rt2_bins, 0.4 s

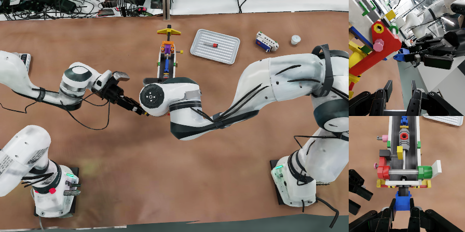R 213 41 258, 35 -6 -93, -7 -100 4, 29. L 228 132 229, -56 -82 -11, -47 21 86, 40. Camera -271 20 1221, 43 -2 -90, -4 -100 0

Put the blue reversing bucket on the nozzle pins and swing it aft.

0 124 128 124 124 79 128 255 128 128 128 128 128 128 136
